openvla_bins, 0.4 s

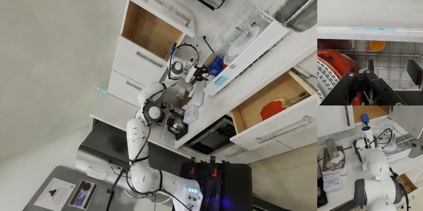R 398 -224 993, 93 35 5, -26 59 76, 56. Camera 574, -89 -43 -16

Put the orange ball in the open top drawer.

175 144 129 124 137 126 164
